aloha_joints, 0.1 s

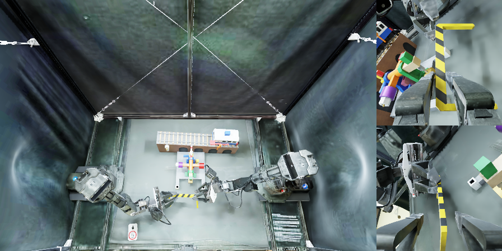R joints 10 1 52 7 -30 47, -74 -31 118, -12 90 -41, 66 -24 -71, 43. L joints -37 17 53 -60 -70 57, -78 70 91, 29 -94 -19, -76 -11 -64, 13. Camera -228 7 1228, 44 0 -90, 0 -100 0
[-0.651, 0.303, 0.924, -1.041, -1.219, 1.003, 0.21, 0.175, 0.025, 0.907, 0.116, -0.531, 0.822, 0.69]

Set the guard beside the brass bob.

[-0.664, 0.300, 0.923, -1.035, -1.229, 0.994, 0.00, 0.188, 0.054, 0.892, 0.121, -0.574, 0.837, 0.70]
